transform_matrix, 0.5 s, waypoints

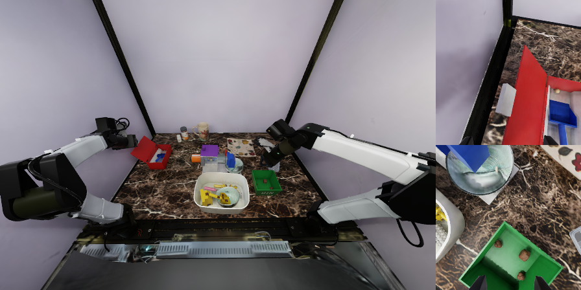R 232 -220 187, 32 24 -92, 61 -79 1, 40. L 381 511 195, 73 18 -66, 24 -97 1, 56. Camera -170 14 643, 76 -1 -65, -1 -100 0
right matrix: 0.727 0.607 0.321 0.232 0.558 -0.794 0.239 -0.220 0.401 0.006 -0.916 0.187; gripper: 0.040
left matrix: 0.636 0.242 0.732 0.381 0.163 -0.970 0.179 0.511 0.754 0.006 -0.657 0.195; gripper: 0.056

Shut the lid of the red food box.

right matrix: 0.726 0.607 0.322 0.232 0.558 -0.794 0.240 -0.220 0.401 0.006 -0.916 0.186
left matrix: 0.644 0.239 0.727 0.418 0.163 -0.971 0.176 0.520 0.748 0.005 -0.664 0.158
